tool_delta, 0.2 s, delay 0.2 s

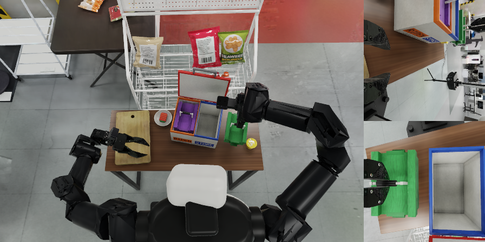R 258 1130 443, 1 100 -1, 19 1 98, 12. L -190 1238 347, 89 41 -17, -19 0 -98, 47. Camera 1347, -1 93 38, 100 1 0

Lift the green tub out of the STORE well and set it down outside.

R503501548500501500488 L500500500500500500501
